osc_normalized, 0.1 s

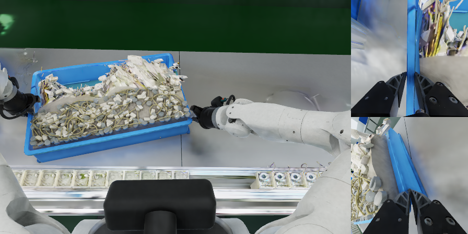R 491 -97 80, 47 53 -71, -13 -75 -65, 0. L 490 511 93, 15 -1 -99, 24 -97 5, 16. Camera -5 -6 850, 55 -3 -84, -1 -100 3

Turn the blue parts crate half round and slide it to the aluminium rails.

[-0.003, 0.007, 0.001, 0.000, 0.000, 0.000, 1.00, 0.002, 0.002, 0.000, 0.000, 0.000, 0.000, 0.66]
